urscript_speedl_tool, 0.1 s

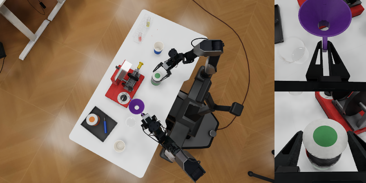R 139 1222 404, -74 37 -57, -62 -2 79, 74. L 31 1170 118, -51 53 68, 80 -1 60, 8. Camera 1357, -1 97 23, 100 1 0

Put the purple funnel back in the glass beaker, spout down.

speedl(in_tool([0.017, 0.003, 0.002, -0.03, 0.01, 0.03]), a=5) # right
rq_move(86) # right
speedl(in_tool([-0.059, -0.188, -0.065, 0.80, 0.07, -0.42]), a=5) # left
rq_move(255) # left
